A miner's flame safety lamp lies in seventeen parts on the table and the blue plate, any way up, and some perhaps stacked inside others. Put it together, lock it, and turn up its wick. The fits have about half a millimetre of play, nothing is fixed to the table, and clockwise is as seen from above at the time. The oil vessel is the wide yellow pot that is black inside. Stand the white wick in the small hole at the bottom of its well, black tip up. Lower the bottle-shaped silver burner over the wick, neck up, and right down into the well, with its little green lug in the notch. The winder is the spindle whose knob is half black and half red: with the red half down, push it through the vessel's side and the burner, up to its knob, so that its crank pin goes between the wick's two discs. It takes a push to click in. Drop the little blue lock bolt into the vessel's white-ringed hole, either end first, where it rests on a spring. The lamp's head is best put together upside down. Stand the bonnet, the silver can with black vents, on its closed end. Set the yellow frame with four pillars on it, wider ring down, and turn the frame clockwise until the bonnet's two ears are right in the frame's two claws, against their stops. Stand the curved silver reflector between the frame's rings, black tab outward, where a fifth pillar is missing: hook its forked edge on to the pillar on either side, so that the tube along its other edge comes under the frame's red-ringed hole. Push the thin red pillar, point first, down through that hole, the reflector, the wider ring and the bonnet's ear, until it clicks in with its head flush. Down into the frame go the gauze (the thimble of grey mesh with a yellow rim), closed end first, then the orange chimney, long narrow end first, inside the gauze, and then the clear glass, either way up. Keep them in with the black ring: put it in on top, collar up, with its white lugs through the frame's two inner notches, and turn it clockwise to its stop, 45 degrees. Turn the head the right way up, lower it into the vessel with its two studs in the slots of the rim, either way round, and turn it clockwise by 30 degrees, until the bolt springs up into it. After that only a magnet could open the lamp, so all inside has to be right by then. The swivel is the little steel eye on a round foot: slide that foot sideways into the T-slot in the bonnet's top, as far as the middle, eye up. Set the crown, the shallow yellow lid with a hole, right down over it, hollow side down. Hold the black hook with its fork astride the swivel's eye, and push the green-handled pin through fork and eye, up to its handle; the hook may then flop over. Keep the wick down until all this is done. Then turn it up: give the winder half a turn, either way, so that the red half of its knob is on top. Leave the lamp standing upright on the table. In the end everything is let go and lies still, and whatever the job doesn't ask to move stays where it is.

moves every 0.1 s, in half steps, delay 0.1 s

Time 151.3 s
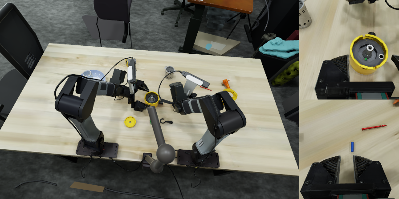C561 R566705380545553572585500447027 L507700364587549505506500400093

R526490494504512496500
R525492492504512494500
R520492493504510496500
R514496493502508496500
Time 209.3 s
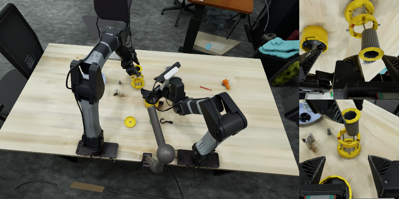C561 R505688381433535566570500571092 L489680399539591512496489599052

L491512491
L494504496
L496494502
L496494502
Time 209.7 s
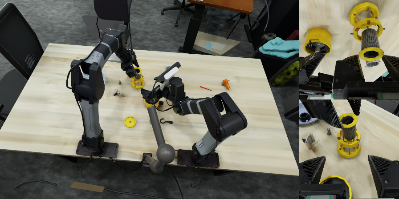C561 R505688381433535566570500571092 L488682397538592509496492600052

L498494502
L498494502
L498494502
L498494502
L498494502
L500492502
L500494502
L500494500
L500494500
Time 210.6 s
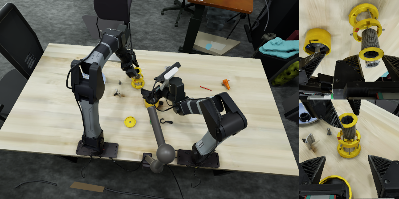C561 R505688381433535566570500571092 L488682397537592509496492600052

L500494500
L500494500
L500496500
L500496500
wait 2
